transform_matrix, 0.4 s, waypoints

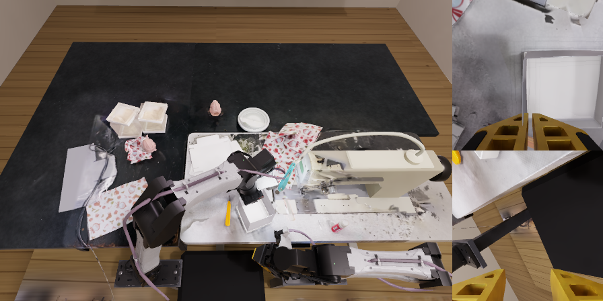R 31 -88 50, 17 63 -75, -39 -66 -64, 31. L 234 -71 92, 6 -22 -97, -94 -35 2, 2. Camera -83 30 889, 53 -2 -85, -1 -100 1
right matrix: 0.905 -0.391 0.166 0.031 -0.402 -0.660 0.634 -0.088 -0.139 -0.641 -0.755 0.050; gripper: 0.031
left matrix: 0.346 -0.936 0.060 0.234 -0.910 -0.351 -0.219 -0.071 0.226 0.021 -0.974 0.092; gripper: 0.002

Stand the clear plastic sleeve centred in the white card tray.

right matrix: 0.905 -0.392 0.167 0.031 -0.403 -0.660 0.634 -0.089 -0.138 -0.641 -0.755 0.049; gripper: 0.032
left matrix: 0.347 -0.936 0.058 0.233 -0.911 -0.351 -0.216 -0.070 0.223 0.022 -0.975 0.090; gripper: 0.034
